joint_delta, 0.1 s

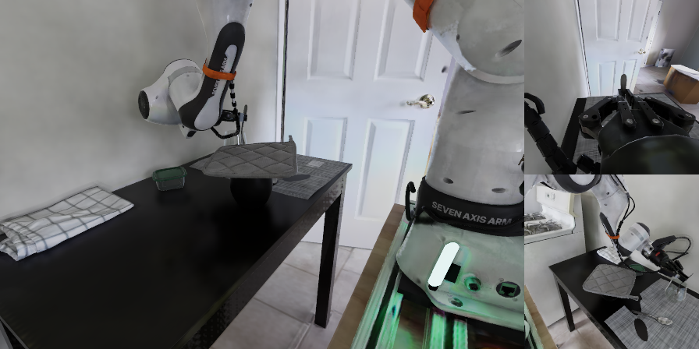R joints -4 47 -2 -93 -79 98 -44, 623 -301 159, -12 -97 -22, -99 12 3, 11. Camera 43 452 334, 51 -77 -37, -83 -55 0

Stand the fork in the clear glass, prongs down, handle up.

R499530496530487510515489
